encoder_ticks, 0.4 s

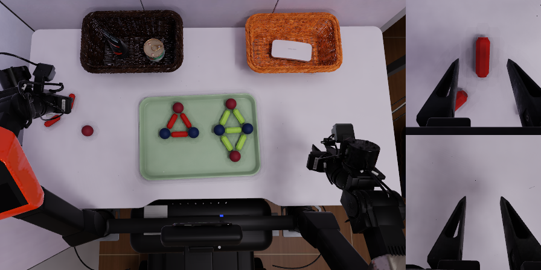R joints -1 67 -44 33 3 -2, 218 -333 122, 57 -1 -82, -2 -100 0, 35. L joints 18 112 -77 30 -11 25, 390 421 56, 42 -4 -91, -20 -98 -5, 49. Camera 145 -2 874, 15 -1 -99, -2 -100 0
2038,2814,1549,2420,2085,2029,35,2254,3321,1177,2388,1927,2334,49

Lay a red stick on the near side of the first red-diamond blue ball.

2038,2814,1549,2420,2085,2029,36,2251,3373,1177,2381,1928,2326,36
